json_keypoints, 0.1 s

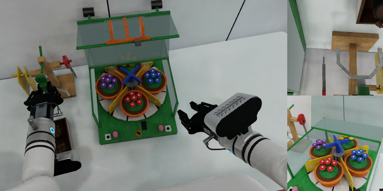R 330 -122 158, 70 31 -64, 41 -91 0, 32. L 473 225 138, 92 4 -38, -5 100 -3, 18. Camera 103 35 782, 42 -8 -90, -19 -98 0
{"right": {"points": [245.6, -159.6, 234.8, 319.5, -98.3, 158.2, 340.5, -145.5, 158.1]}, "left": {"points": [362.1, 221.0, 184.6, 471.8, 244.0, 137.8, 473.8, 206.5, 139.0]}}

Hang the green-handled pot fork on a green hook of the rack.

{"left": {"points": [363.9, 216.9, 181.0, 474.8, 230.2, 136.0, 475.5, 210.2, 136.1]}}
